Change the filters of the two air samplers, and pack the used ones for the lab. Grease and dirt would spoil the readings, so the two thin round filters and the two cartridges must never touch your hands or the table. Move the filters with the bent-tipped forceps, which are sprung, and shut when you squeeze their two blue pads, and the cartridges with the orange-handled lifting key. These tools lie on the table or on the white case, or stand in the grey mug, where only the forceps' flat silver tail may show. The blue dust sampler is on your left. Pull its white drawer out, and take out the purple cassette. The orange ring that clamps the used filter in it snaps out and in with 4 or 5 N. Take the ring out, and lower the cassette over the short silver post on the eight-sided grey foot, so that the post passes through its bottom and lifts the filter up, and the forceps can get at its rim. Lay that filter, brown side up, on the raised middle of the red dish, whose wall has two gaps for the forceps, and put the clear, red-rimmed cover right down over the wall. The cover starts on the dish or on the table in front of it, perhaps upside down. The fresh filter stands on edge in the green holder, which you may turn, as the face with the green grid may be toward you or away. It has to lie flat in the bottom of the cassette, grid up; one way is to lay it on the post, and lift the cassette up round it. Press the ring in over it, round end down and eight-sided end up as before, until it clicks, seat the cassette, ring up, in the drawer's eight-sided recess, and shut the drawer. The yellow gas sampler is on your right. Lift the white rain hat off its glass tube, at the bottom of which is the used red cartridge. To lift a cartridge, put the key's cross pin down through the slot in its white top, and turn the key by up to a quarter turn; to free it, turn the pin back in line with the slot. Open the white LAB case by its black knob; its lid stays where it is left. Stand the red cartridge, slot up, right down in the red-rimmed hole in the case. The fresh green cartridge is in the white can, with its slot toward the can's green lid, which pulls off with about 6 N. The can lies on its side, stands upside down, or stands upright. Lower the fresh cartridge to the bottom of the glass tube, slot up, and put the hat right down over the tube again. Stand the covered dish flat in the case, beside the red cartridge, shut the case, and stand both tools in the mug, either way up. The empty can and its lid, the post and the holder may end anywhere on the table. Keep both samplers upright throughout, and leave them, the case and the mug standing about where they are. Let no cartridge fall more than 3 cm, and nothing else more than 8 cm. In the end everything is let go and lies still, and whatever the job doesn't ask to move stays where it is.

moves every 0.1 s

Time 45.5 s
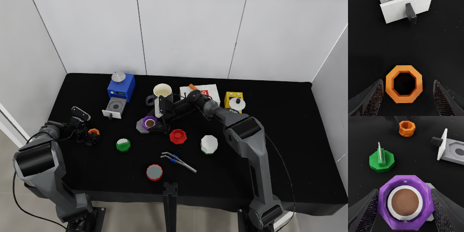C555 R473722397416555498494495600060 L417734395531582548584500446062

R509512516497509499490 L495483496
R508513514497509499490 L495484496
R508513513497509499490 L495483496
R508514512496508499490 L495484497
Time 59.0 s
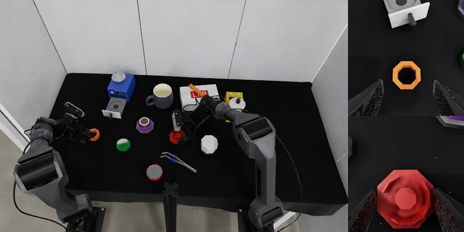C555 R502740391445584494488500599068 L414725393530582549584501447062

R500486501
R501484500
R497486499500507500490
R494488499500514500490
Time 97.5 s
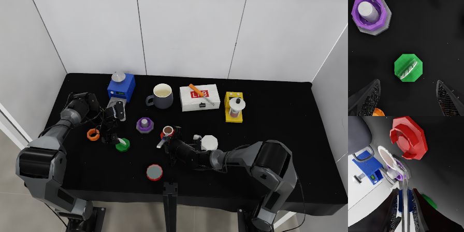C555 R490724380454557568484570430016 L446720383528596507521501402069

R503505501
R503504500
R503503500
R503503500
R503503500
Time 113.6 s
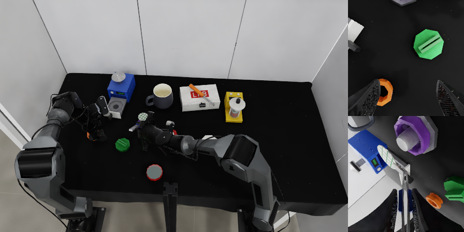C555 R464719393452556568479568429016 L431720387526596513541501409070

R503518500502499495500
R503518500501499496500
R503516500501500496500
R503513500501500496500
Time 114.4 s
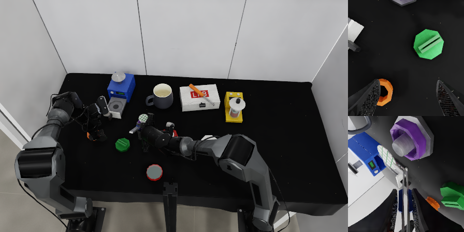C555 R464722393452556568481569430016 L431720387526596513541501409070

R502508500501499497500
R502505500
R501502500
hold
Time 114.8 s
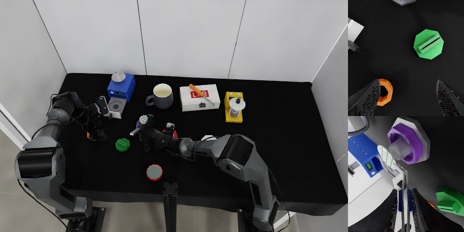C555 R465724393453556568484570431016 L431720387526596513541501409070

hold
hold
R500500498
R500500496502500502500
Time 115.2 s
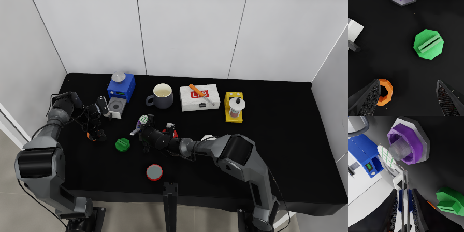C555 R465724393453556568483570431016 L431720387526596513541501409070

R500503496
R499504498
R498505499
R499507500
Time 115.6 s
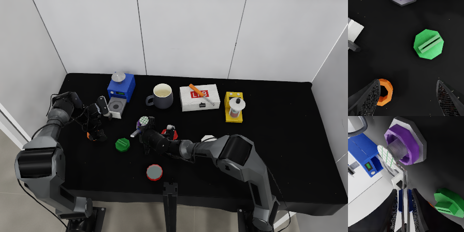C555 R465725392452555569482571432016 L431720387526596513541501409070

R500506500
R500503500
hold
hold
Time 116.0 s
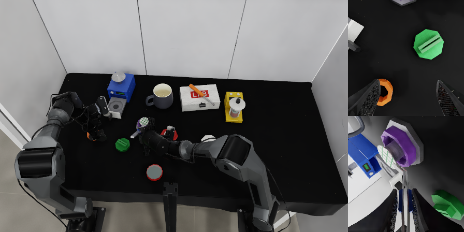C555 R465727392452555569482571432016 L431720387526596513541501409070

hold
hold
R500500500500500500504
hold
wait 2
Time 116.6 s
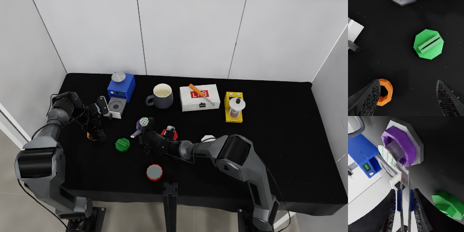C555 R465727392452555569482571432020 L431720387526596513541501409070

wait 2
R500501500
R500502500
R500502500
hold
R500501496
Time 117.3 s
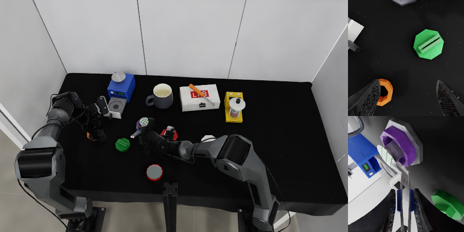C555 R465727392452554569482571432020 L431720387526596513541501409070

R499501493
R498500491
R497499490
R498498490
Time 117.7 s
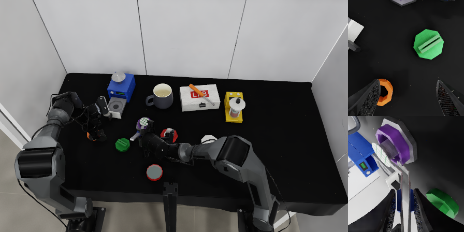C555 R464728390452555569483571432020 L431720387526596513541501409070

R498497490
R498496492
R499495495
R500495498
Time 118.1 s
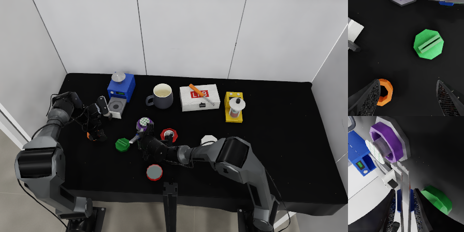C555 R464729387453555569483571431020 L431720387526596513541501409070

R500494499
R500494499
R500494499
R500495500
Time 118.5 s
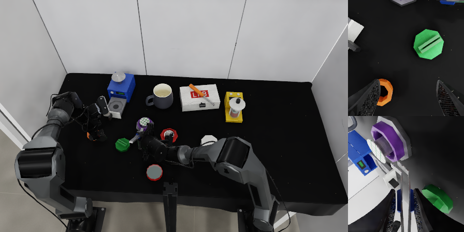C555 R464728387453555569483571432020 L431720387526596513541501409070

R500497500
hold
hold
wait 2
R500487500 L518488499505504500494
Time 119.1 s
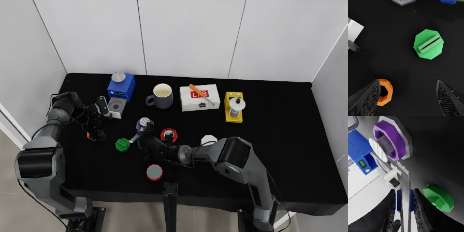C555 R464727387453555569483571432020 L432720387526596513541501409068

R500475499 L536476497510508500494
R505472503497496502500 L544471496513510501490
R508475507495491505500 L541472497513508501492
R511481510493489506500 L535475498512507501500
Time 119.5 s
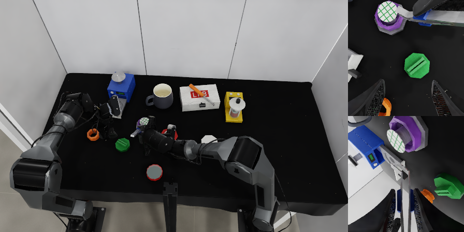C555 R466718389448554566483569430020 L445712384528594521530512405057

R516489511491488503500 L534475499512506501492
R518494511490489501500 L535473501513507501493
R518496510490488500500 L535472502513506501500
R517501509489490497500 L535471502513506500500
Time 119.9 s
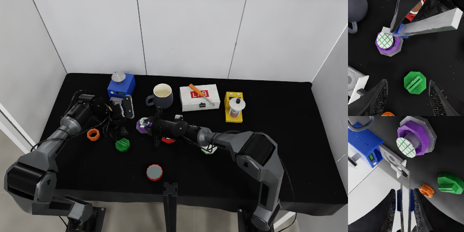C555 R472715393440559554490562422020 L457706383529591528521522405051

R516506508488491494500 L535471502513506500500
R516507509488493492500 L533472502513506500500
R513507506492495493500 L523478503510504500500
R511510506493497493500 L519480503509503499500
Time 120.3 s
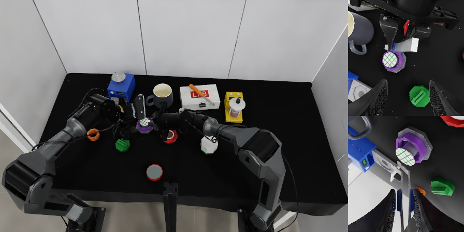C555 R476715395439566543500555416020 L467699382531589535514532406051

R508512505493498494500 L518482503509503499500
R507512505494498494500 L518482503508503499500
R508512505494499494500 L515483504508502499500
R507510505495500495500 L513485504507501499500
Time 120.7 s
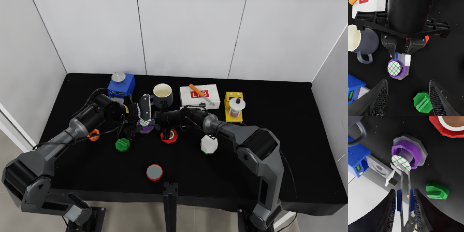C555 R478717396442572539505551414020 L472696381532586539510537408051

R506509505495500496500 L511488504506501499500
R505508504496500496500 L510488504505501499500
R505508504496500497500 L510489505505501499500
R505508504496500497500 L510490504505501499500
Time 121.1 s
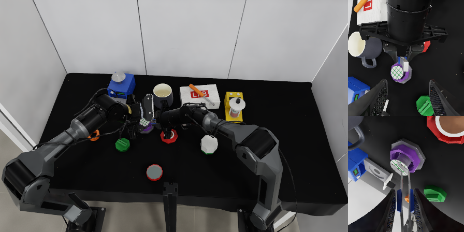C555 R479718396444574536507549413020 L475693381533585541509540409051

R505509504496500497500 L510491504504501500500
R504508504497500497500 L508493505504501500500
R504507503497500498500 L505495505
R503506503497501499500 L503497505
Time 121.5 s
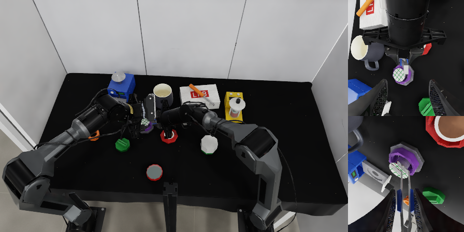C555 R480719397444575535509548412020 L476692381534584542508542410051

R503505502 L503497505
R502505502 L503497504
R502505502 L503497504
R502504502 L503497504
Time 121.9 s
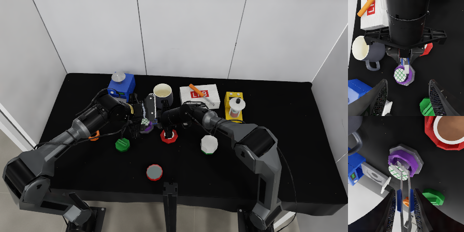C555 R480720397445576534509546412020 L476692381534584543508543410051

R501502501 L502498503
L501499502
L501499500
hold
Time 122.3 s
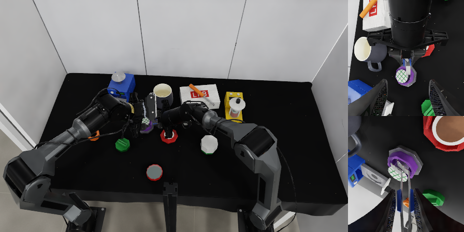C555 R480720397445576534508545411020 L477692382534583544508544411051

hold
hold
hold
L505513507500500500470
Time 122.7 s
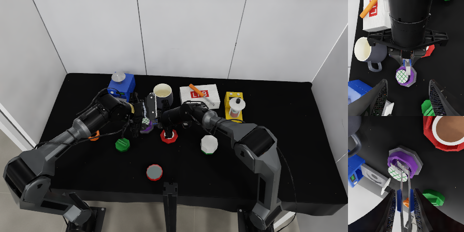C555 R480720397445576534508545411020 L477692382534583544508544411044

L511525513500500501470
L511528514500500501484
L507527512
L505522511
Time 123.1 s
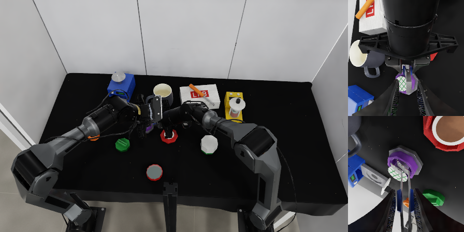C555 R480720397445576534508545411020 L481699386534583544507544411021

L503517508
L501513506
L499508503
L498506501
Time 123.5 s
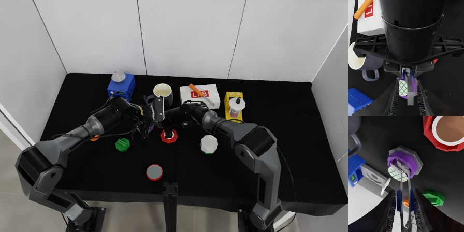C555 R480720397445576534508545411020 L482702388534583544508545411021

L497504500
L497504500
L497504500
L497504500
L497504500499499501480
L498503500499499501480
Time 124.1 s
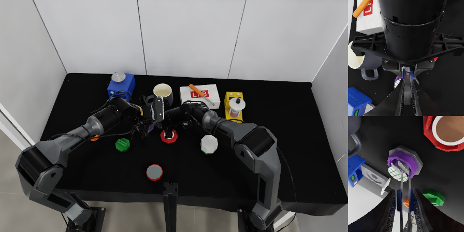C555 R480720397445576534508545411020 L482703388533583544508544411007

L499502500499500500494
L499501500500500500495
L500501499500500500495
L500501499500500500495
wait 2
R500499500501500500515
R500499500501500500515
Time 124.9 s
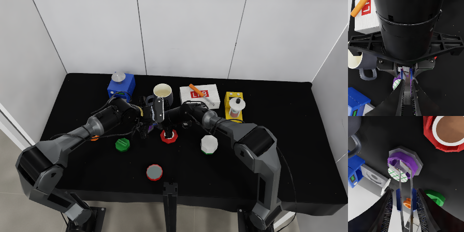C555 R480720397445577534508545411031 L482704388533584544508544410006

R500500500500500500507
L500497501
L501497501
L501497501
R508490496 L501497501
R515481491 L501497501
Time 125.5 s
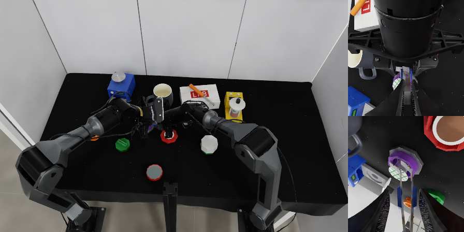C555 R481719397445576534508546411034 L481704388533584544508544410006

R520475487 L501498501
R523475486 L500498500
R529485500499503499500 L500493502499496498495
R534495513499507498500 L500487503498492495495
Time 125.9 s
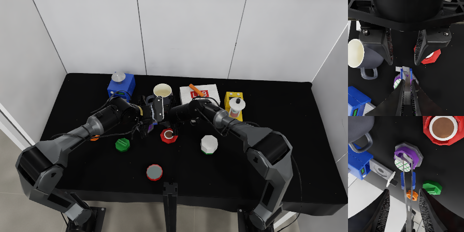C555 R487710394445575535507547412034 L482703388533583544509544411006

R537502523499510498500 L500483504497489494495
R529504519499508499500 L499488503497491495495
R529503519499508499500 L499488504497491495495
R531502521499508500500 L498487506496490495495
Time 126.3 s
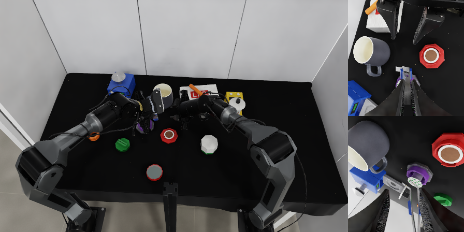C555 R499710403450576541497546411034 L482697391534582547523541412006

R535502524499510500500 L499485508496488494495
R527501519499508500500 L499489507496491495495
R515501510499504500500 L499486515495488493495
R505501503 L499481523494485491495
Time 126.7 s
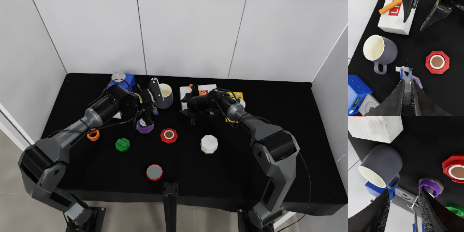C555 R507711409454576545490546412034 L482692394534581548535537414006

L500486517495488493495
L501487520495488492495
L502486525494487492495
L503489522494488493495
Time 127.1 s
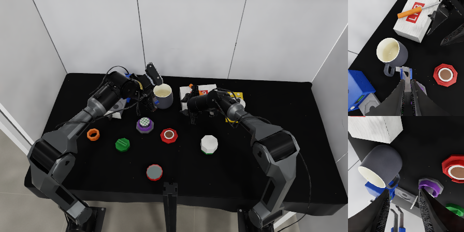C555 R507711408454576545490546412034 L482684405533579551553529420006

L501490526494486491495
L502491529494485490495
L502495523495489492495
L502498521494488492495
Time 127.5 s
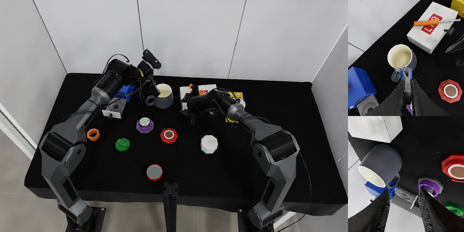C555 R507711408454577545490546412034 L482681415532578553567520429006

L502501520494487491495
L502501517495488492495
L501506514495488491495
L501509511495488491495
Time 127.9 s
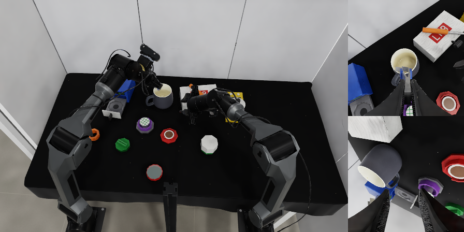C555 R507711408454577545490546412034 L483681420531578554577512437006

L502510510495488492495
L503509508497490492495
L503509506498491493495
L501509505498492494495
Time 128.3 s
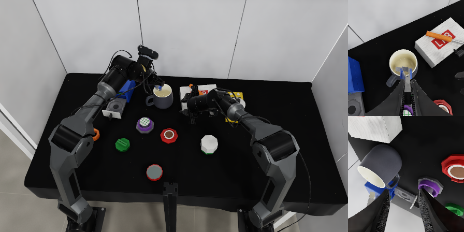C555 R507711408454577545490546412034 L483684423531578554585503448006

L501510504498492495495
L500511503498493496495
L500509503498495497495
L500506502499497499495
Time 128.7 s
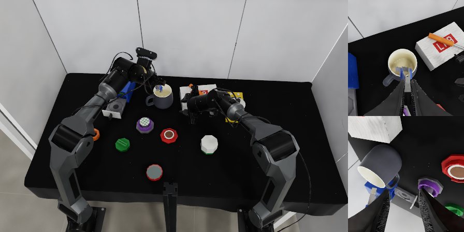C555 R507711408454577545490546412034 L483686424530578555589497455006

L500504501
L500503501
L501503500
L501503500
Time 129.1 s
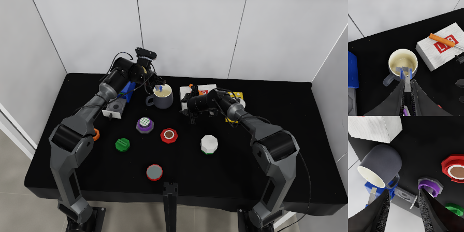C555 R507711408454577545490546412034 L482686424530578555590496456006

L501503500
L501502500
hold
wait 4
L502511505
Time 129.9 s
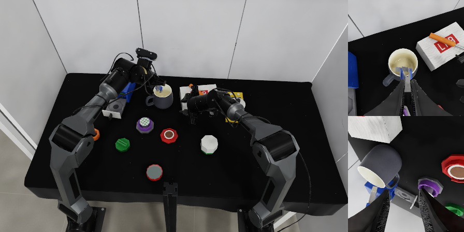C555 R507711408454577545490546412034 L483687424530578555590497456006

L504522510
L505530513
L504533515
L503532516
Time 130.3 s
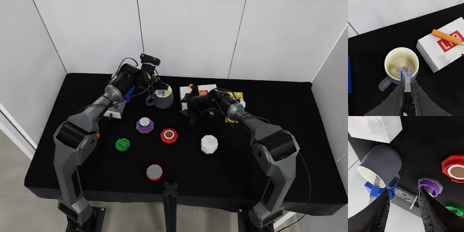C555 R507711408454577545490546412034 L485698428530578554590497456006

L503530517501500499495
L502523513
L501516510
L500511508
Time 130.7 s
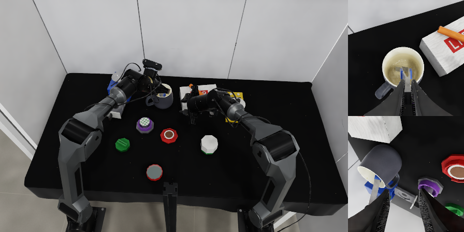C555 R507711408454577545490546412034 L486706431530578555590497456006

L500509507
L500506505
L499503503
hold
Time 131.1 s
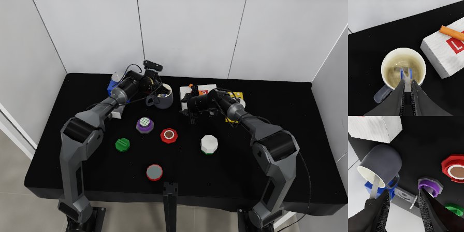C555 R507711408454577545490546412034 L486708433530578555590497456006

L498498501
L498499501
L498499501
L499499500500500500521
L500499500500500500521
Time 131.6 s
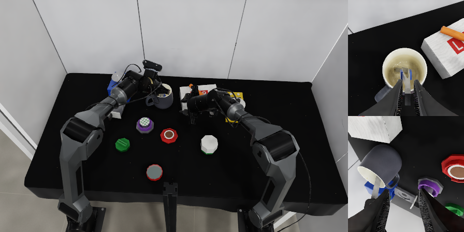C555 R507711408454577545490546412034 L486708433530578555590497456019

L500499500500500500514
hold
hold
hold
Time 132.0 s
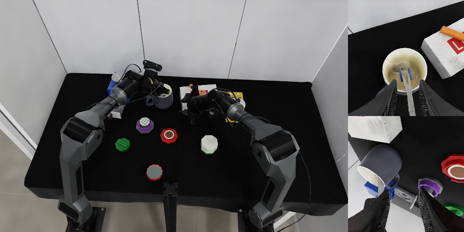C555 R507711408454577545490546412034 L486708433530578555590497456026

hold
L497491494
L494484488
L492478483
L491475480
L491476479
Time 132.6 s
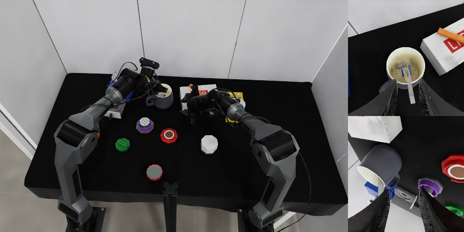C555 R507711408454577545490546412034 L483701429530577556590497456026

L491477478
L494486483
L498494489
L500499493
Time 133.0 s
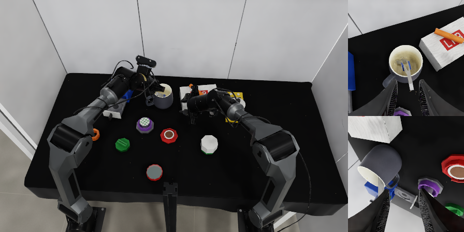C555 R507711408454577545490546412034 L482696426530577556590497456026

L500501495
L500501495
L500501496
L500500496
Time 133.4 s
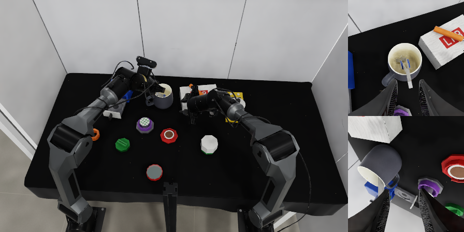C555 R507711408454577545490546412034 L482697425530578555590497456026

L500499498
hold
hold
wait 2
R496501500503494497506 L485500506500497500500
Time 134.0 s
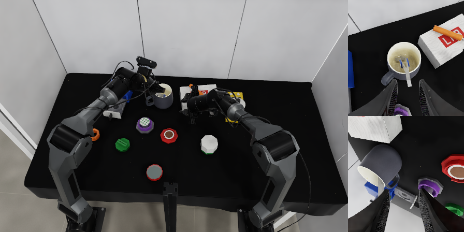C555 R507711408454577545491546412036 L482696424530578555590497456026

R492503499506489493506 L471500512500493500500
R492503498506489493500 L470500513500493500500
R490504497507487492507 L466500515500492500500
R488504496508485491507 L463500516501491500500
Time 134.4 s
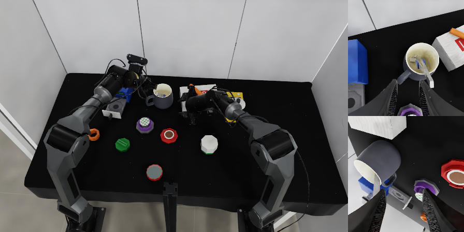C555 R505712409454577544504551414045 L472696429525578557593497464026

R489504496507486492500 L469500513500493500500
R489504496508486491506 L467500514500492500500
R488504496508485490506 L463500516501491500500
R490503496507487491500 L469500514501493500500
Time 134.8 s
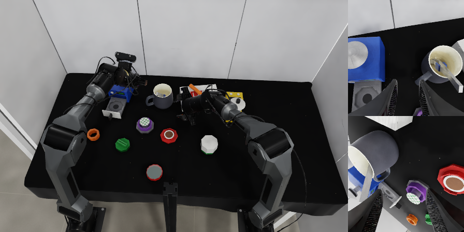C555 R502713408454578543521557420052 L460696433519578559596498473026

R489504496508485491506 L481499510501496500500
R487505496509483490506 L492499506
R485506496511480488509 L499499504
R484506495511479487506 L500499504
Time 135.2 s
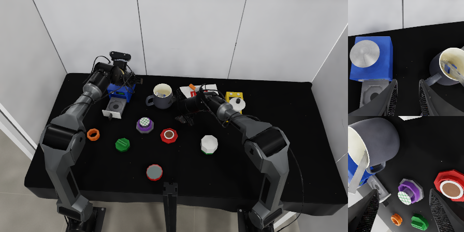C555 R499714408455578542538560429061 L457697434517578560597498475026

R485505495511479487509 L499499504
R485505495511479487507 L499499504
R485505496511480487509 L500499503
R485506496511480487506 L500500503
